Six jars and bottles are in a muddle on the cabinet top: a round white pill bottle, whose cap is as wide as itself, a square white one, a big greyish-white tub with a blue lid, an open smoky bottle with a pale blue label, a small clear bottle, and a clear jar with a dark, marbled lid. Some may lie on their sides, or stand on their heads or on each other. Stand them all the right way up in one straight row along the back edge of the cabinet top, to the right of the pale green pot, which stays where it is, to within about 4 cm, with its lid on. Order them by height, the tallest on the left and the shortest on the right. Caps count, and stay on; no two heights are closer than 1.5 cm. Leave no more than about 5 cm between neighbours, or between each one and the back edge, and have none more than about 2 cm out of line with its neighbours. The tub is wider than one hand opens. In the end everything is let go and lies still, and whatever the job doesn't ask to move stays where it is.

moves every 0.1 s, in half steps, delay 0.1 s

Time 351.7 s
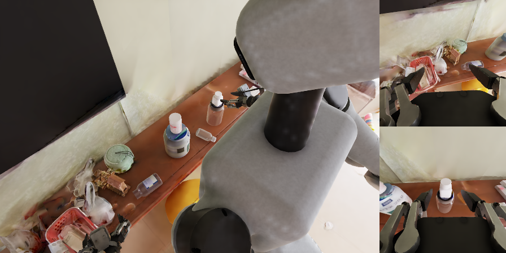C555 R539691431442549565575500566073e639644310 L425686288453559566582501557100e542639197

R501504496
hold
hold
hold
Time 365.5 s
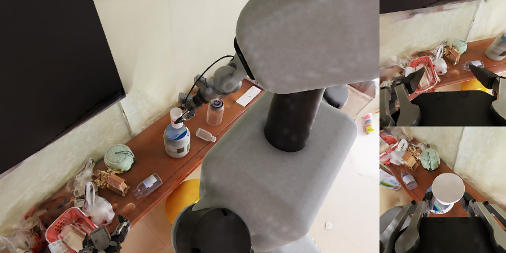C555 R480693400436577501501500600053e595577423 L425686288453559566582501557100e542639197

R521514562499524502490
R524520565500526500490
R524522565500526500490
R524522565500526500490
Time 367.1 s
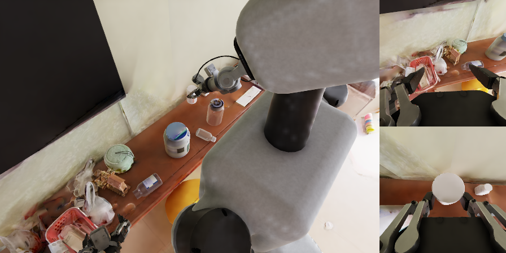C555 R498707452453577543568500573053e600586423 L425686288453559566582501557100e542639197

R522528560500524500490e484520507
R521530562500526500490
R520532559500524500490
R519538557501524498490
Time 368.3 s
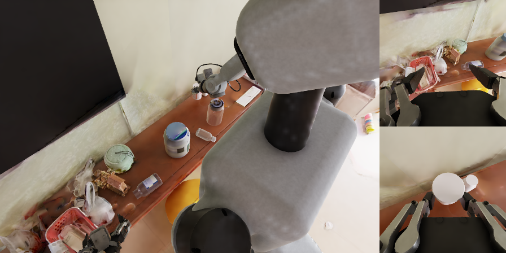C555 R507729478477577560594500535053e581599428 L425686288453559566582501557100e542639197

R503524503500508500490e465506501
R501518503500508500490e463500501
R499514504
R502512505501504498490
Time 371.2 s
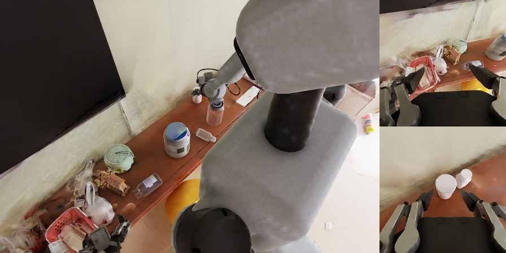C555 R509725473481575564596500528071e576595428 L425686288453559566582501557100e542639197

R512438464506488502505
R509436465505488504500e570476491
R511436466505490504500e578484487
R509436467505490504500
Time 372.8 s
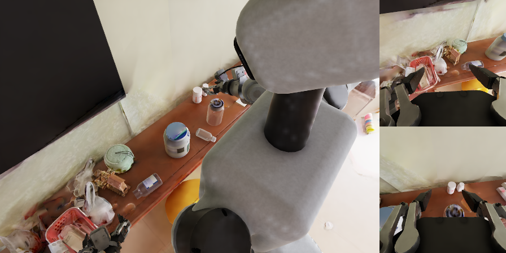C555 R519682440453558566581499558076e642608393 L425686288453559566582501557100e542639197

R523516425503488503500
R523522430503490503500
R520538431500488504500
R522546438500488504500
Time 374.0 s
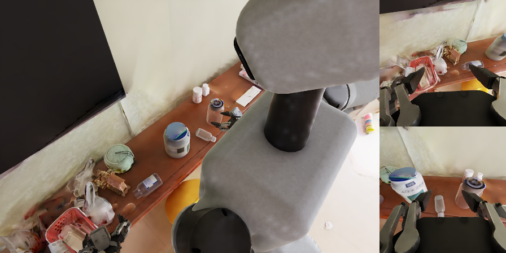C555 R527706409430544557563500578076e652617372 L425686288453559566582501557100e542639197

R513574477502490505500
R511572478502490505500e497550454
R509546488504494501500e500534461
R507540494502496501500
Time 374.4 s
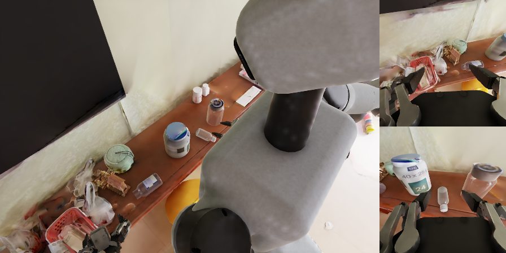C555 R529719404425540552557500582076e651626365 L425686288453559566582501557100e542639197

R497538490502494505500
R500544489503494503500
R502530494
R496522500502498501500e496524473
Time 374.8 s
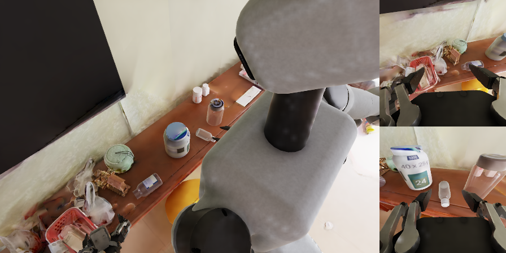C555 R529726403422537550554500584076e650632361 L425686288453559566582501557100e542639197

R489520500501496503500e493528467
R492520505
R493514508501498503500
R492512503
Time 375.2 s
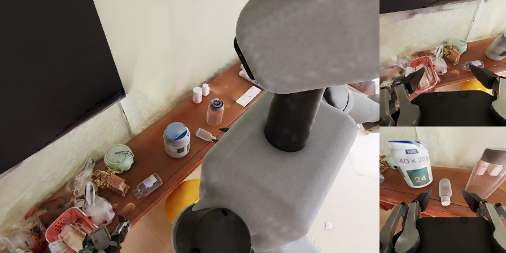C555 R528730403420536548552500586076e649637357 L425686288453559566582501557100e542639197

R496514500
R494512500500498500500e494518476
R492510499501496503500e494518472
R496508505
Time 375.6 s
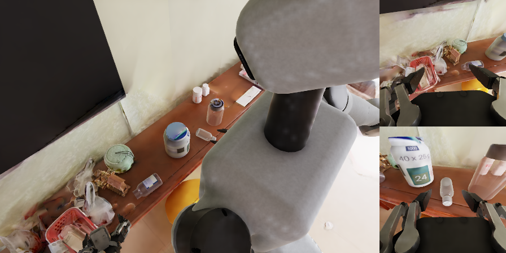C555 R526732402419535547550500587076e648639355 L425686288453559566582501557100e542639197

R499506504
hold
hold
hold
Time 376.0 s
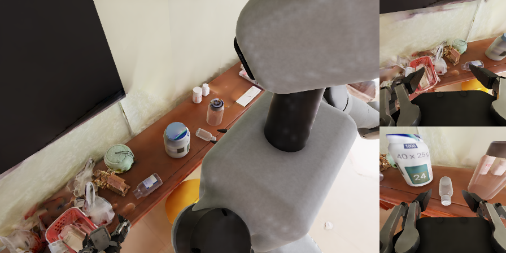C555 R526733403419534547550500587076e646642354 L425686288453559566582501557100e542639197

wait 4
R481512510
R464526520
R458532526
R460534525
R467530519e471540487
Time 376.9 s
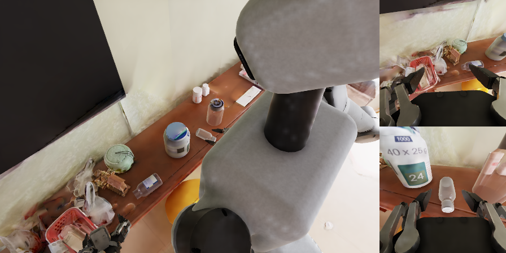C555 R519738407418534547550500587076e642648354 L425686288453559566582501557100e542639197

R474524518e476532484
R485518516
R490512513
R496508505499500497460
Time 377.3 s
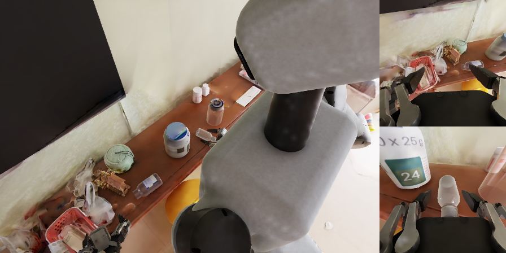C555 R514742410418534547550500587076e637654352 L425686288453559566582501557100e542639197

R499504502499500497460
R500500500500500500460
R500500500500500500460
R500500500500500500460
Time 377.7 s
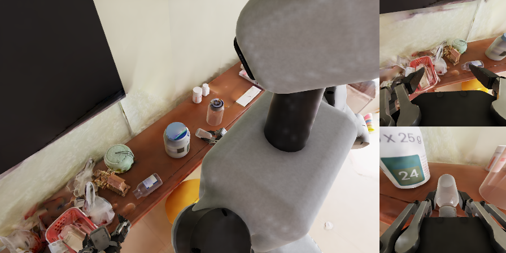C555 R514743410419535547550500587046e637655352 L425686288453559566582501557100e542639197

R500500500500500500460
R500500500500500500460
R499482502502496494490
R497466501504492491490
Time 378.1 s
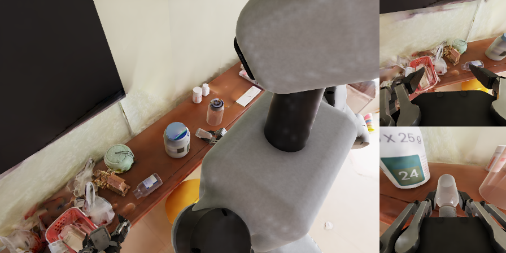C555 R514743410419536546549500587046e637654353 L425686288453559566582501557100e542639197

R487454510507484483490
R479456515509480476490
R467456524512478475490e509468555
R461464523510476474490
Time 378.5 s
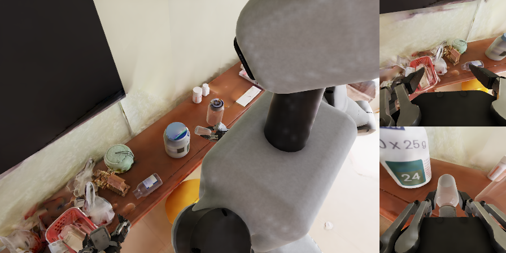C555 R512737411420547539538489592046e641647362 L425686288453559566582501557100e542639197

R459470529510478474490
R457472533512478475490
R454478529510476474490
R454482529510476474490
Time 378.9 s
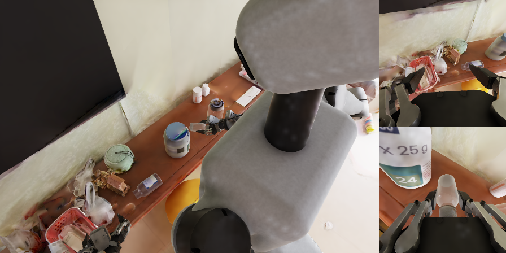C555 R505734416426561529519477595046e638643375 L425686288453559566582501557100e542639197

R457484533512478475490
R457486533510478474490
R460486536510476474490
R464486544510478474490
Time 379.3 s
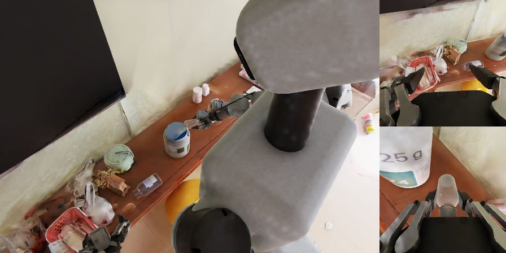C555 R498733421436574521496469595046e629643387 L425686288453559566582501557100e542639197

R469488548510478474490
R470488549510478474490
R477490553513478473490
R482490553513478473490
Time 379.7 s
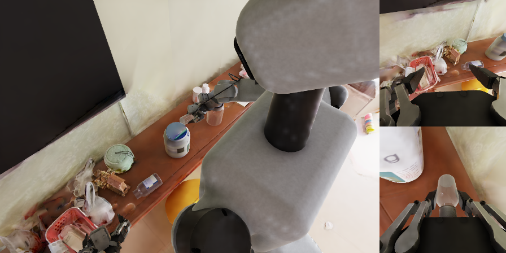C555 R492732429449585517473466590046e617643399 L425686288453559566582501557100e542639197

R486492553510480474490
R488490553508480473490
R494492554509478471490
R496490554511478472490
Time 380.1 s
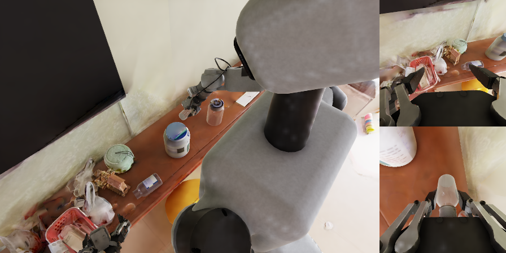C555 R491731439466593516452468582046e605640409 L425686288453559566582501557100e542639197

R499494551510480474490
R502494550510480474490
R506496552509478471490
R504498551509478471490e436496516
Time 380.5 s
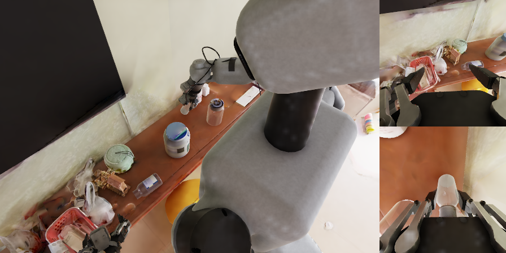C555 R493730449483597518433475570046e592637415 L425686288453559566582501557100e542639197

R503502553511480472490e435498511
R503508546508480473490
R504506529506488485490
R503512525505490487490
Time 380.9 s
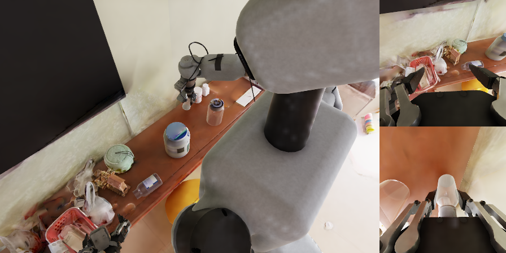C555 R493731457498597523420485558046e579636418 L425686288453559566582501557100e542639197

R506518524505486481490
R501518520505488482490
R499510513504494491490
R503510508503496493490e480486507
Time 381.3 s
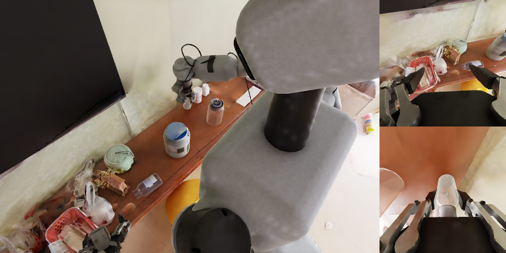C555 R494734461507596527414492550046e572636418 L425686288453559566582501557100e542639197

R501512503504494491490e476484508
R499512504504492491490
R499512504503494493490
R500512504503494493490
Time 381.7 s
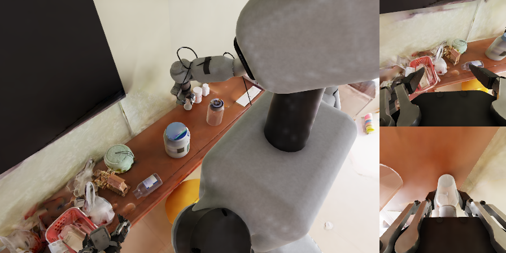C555 R495736462511595529411496546046e568634419 L425686288453559566582501557100e542639197

R501512503503494493490
R500508500502496494490
Re488488504
Re492488505
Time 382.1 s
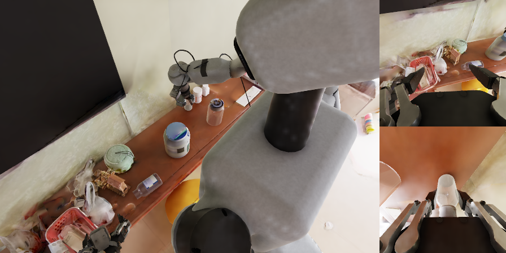C555 R495738462514594531410499544046e565635419 L425686288453559566582501557100e542639197

hold
hold
hold
R502502501498500499517
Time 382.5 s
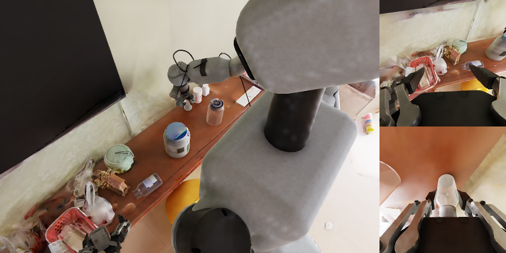C555 R494738462514594531410499543046e564633419 L425686288453559566582501557100e542639197

R502502501500500500518
R502502501501500498515
R498500499500498500505
hold
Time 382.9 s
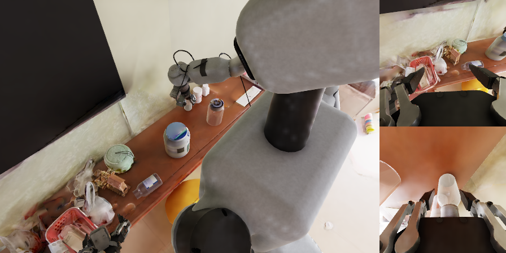C555 R495739463515594531410500543062e564633419 L425686288453559566582501557100e542639197

hold
hold
R497476497
R497452492
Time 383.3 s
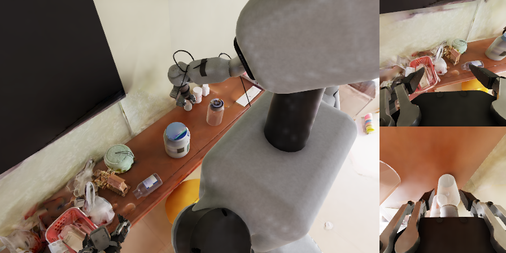C555 R495738462515594531410500543062e565633419 L425686288453559566582501557100e542639197

R495436492495504502500
R494434489489508506500
R499432491485512511538
R506434490480514512538e534454517
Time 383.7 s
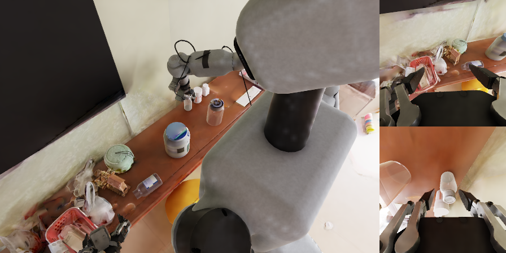C555 R495726460513596524412500547067e568628422 L425686288453559566582501557100e542639197

R517438489480514514528e543450517
R524438492482514512510
R537450487482514512500
R538454480482514514500
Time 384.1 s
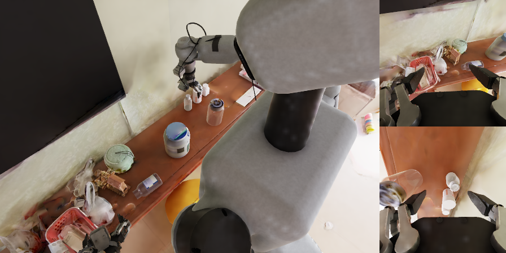C555 R499714457506599508417500556099e578620424 L425686288453559566582501557100e542639197

R551466479482514514500
R554474478482514514500e582466493
R557482479481514516500e582464489
R562486483483512515500
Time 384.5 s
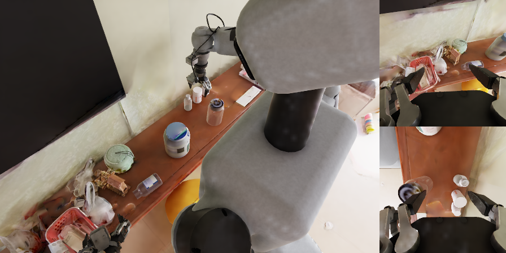C555 R508707452495600493424500565099e594615423 L425686288453559566582501557100e542639197

R566494480483514515500
R562498479483514515500
R566498480485514516500
R563498482485514518500
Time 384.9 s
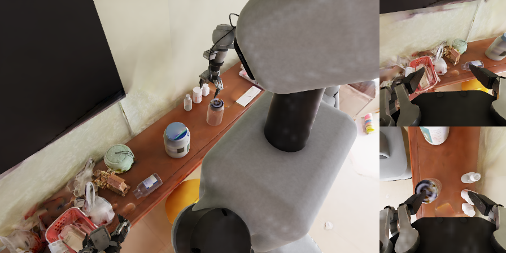C555 R521705448481597482431500572099e610610419 L425686288453559566582501557100e542639197

R541500488490508509500
R536504490493508506500
R530502484491508512500
R543506489493508508500
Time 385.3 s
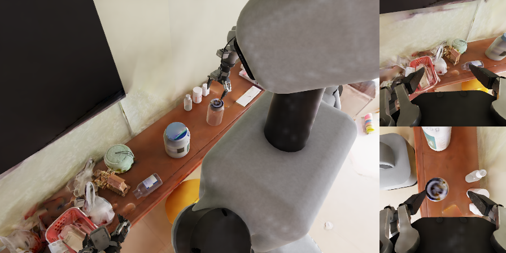C555 R529705445471593477436499577099e619606414 L425686288453559566582501557100e542639197

R530508490494506504500
R517512489493504506500
R512516492495504507500
R515518495496506505500
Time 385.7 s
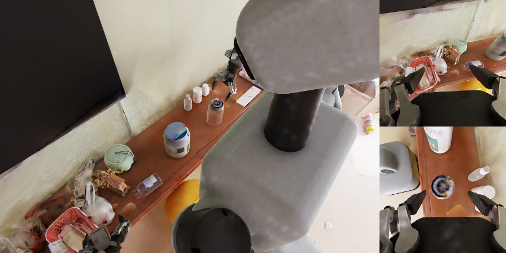C555 R533706443464590474439499580099e624603411 L425686288453559566582501557100e542639197

R511514494497504503500
R511512494497504503500
R508512495497504503500
R512514496497504503500
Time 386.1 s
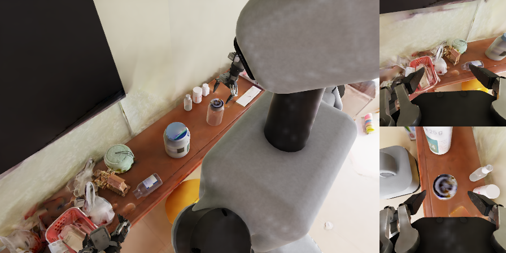C555 R534708441461588473442499581099e625602411 L425686288453559566582501557100e542639197

R508510497
R509508499
R503502499
R502502501
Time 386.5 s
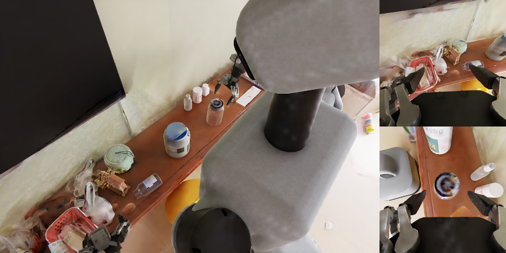C555 R535710441459587472443499582099e625602410 L425686288453559566582501557100e542639197

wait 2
R495528496
R487554490
R483570483
R482568485497500501500
R485558488
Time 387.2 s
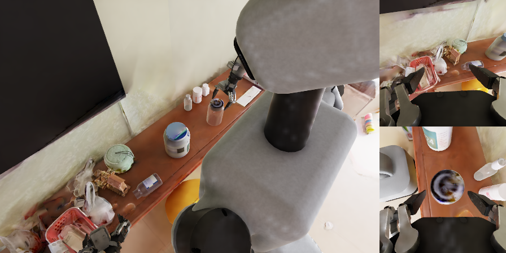C555 R533720439459587472443499582099e622606412 L425686288453559566582501557100e542639197

R487548489
R490532492
R492522493
R496512499501500498460
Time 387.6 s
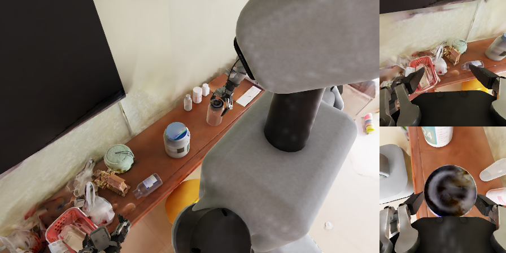C555 R530728437458586472444500583099e619610414 L425686288453559566582501557100e542639197

R499506497500500500460
R498502499500500500460
R498500499500500500460
R498500499500500500460
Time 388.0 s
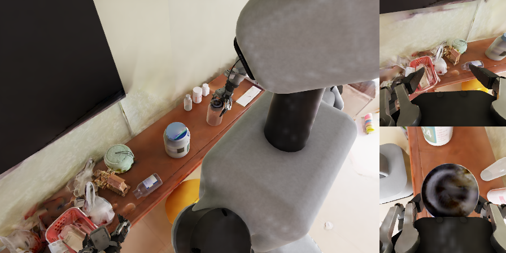C555 R530729437458587472444500583085e619611414 L425686288453559566582501557100e542639197

R498502499500500500460
R494480498500504500490
R490460498500510500490
R467450496499522502490
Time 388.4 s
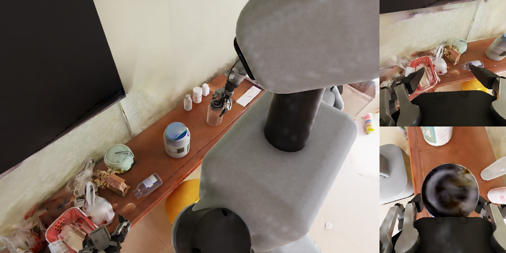C555 R530728437459587473446501584085e619610414 L425686288453559566582501557100e542639197

R445452498501530503490
R430464486501530503490
R426472486501530503490
R427480484499530502490
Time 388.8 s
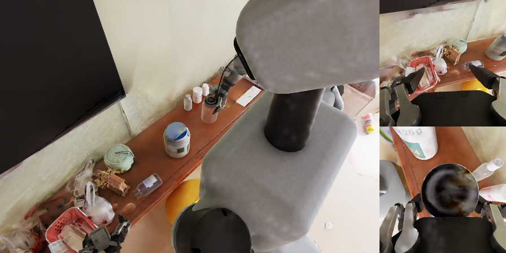C555 R520721437454587483466500594085e622607412 L425686288453559566582501557100e542639197

R424486486499530504490
R423488483500530504490e489532500
R425492484501532503490e487538501
R424492479499532502490
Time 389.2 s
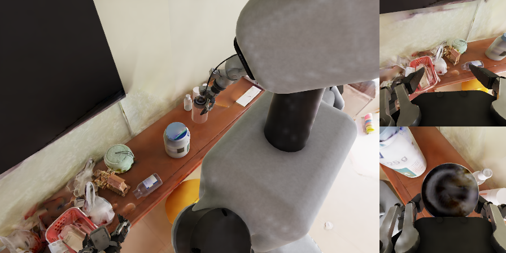C555 R507720435451587496491500600085e620611413 L425686288453559566582501557100e542639197

R422490480499530502490
R423490483499530504490
R424490486500530504490
R424490486501530503490
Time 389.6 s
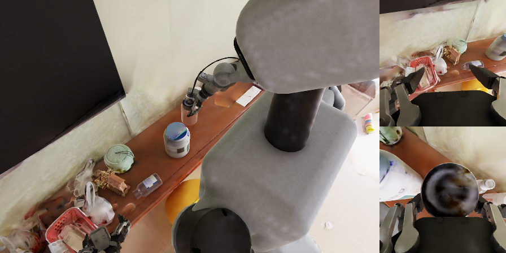C555 R493720433452587508516500599085e614620414 L425686288453559566582501557100e542639197

R422490485501530503490
R421490487500532504490e436544510
R423492487499532504490e430540509
R424494490501530503490
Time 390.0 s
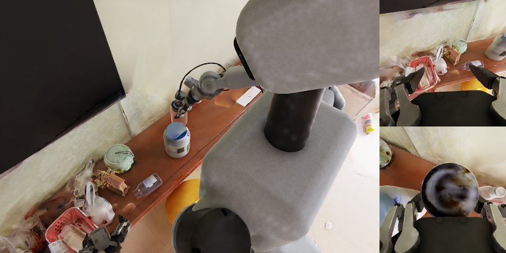C555 R479720430455587519539500592085e603631415 L425686288453559566582501557100e542639197

R426498493501530503490
R452498496501520503490
R461504500501516503490e454504508
R466510506501520503490e451500511
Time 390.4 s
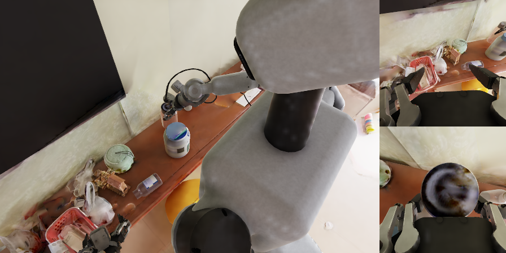C555 R468722428459587527555500584085e590640414 L425686288453559566582501557100e542639197

R462510498501518503490
R472506500499514502490
R484510502499510502490
R489510506502510501490e480498503
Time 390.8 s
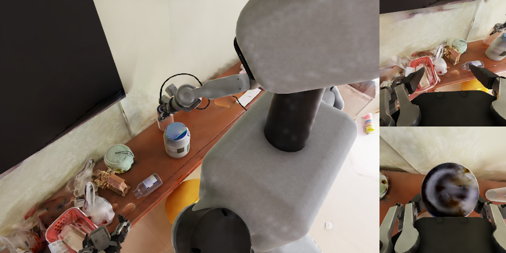C555 R462725427462587531564500577085e582642414 L425686288453559566582501557100e542639197

R492510505502510501490e481494505
R490506503501506503490
R494506504499506502490
R494508504500508500490
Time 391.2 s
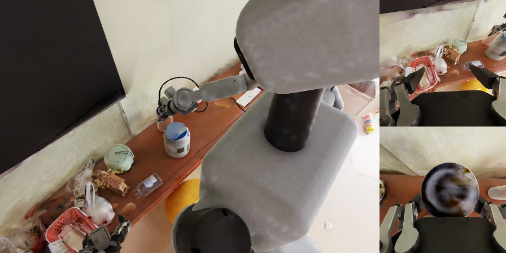C555 R462727427464587534568500573085e578643414 L425686288453559566582501557100e542639197

R492508503502508501490
R491504501
R497500503
hold
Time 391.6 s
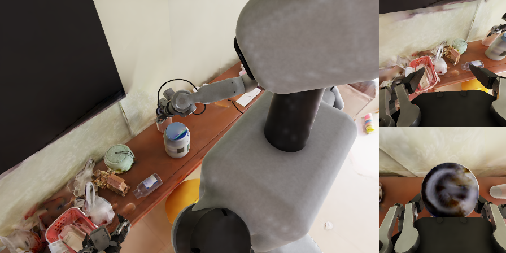C555 R461729427465587536571499571085e577644413 L425686288453559566582501557100e542639197

hold
hold
R499500502499502502516
R499500502499502502516
R499500502500500500513
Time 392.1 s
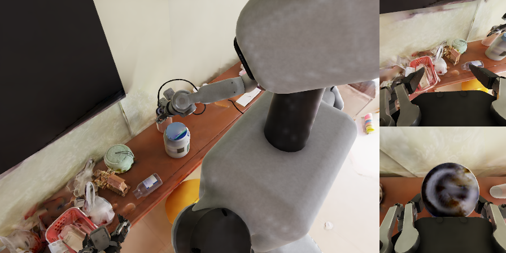C555 R461729427465587536571500570090e577644413 L425686288453559566582501557100e542639197

R499498502500500500505
hold
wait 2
R508478490
R518456481
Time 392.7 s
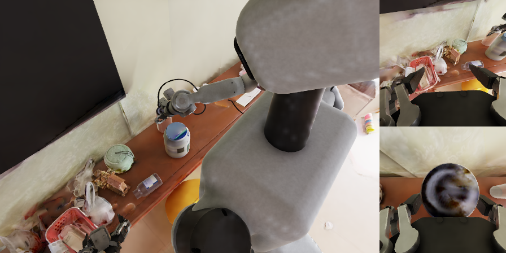C555 R461728427465587536572500570099e577644413 L425686288453559566582501557100e542639197

R520440476501496503500
R519436473502490505500
R522438472504488506500
R524438471506486507500
